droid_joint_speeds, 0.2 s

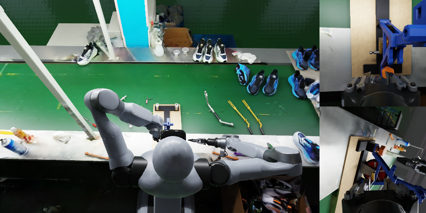R joints -139 -9 57 107 -71 12 45, 302 -156 122, 18 94 -28, -30 33 90, 33. L joints 103 73 -66 -131 163 4 -32, 276 45 150, 4 -14 -99, 3 -99 14, 35. Camera -192 33 1330, 54 2 -84, 3 -100 -1

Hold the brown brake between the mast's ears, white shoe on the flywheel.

[0.49, 1.04, 0.10, 0.43, -0.15, 1.07, -0.95, 0.65, -0.29, -0.37, 0.47, 0.07, 0.07, 0.52, 0.20, 0.62]
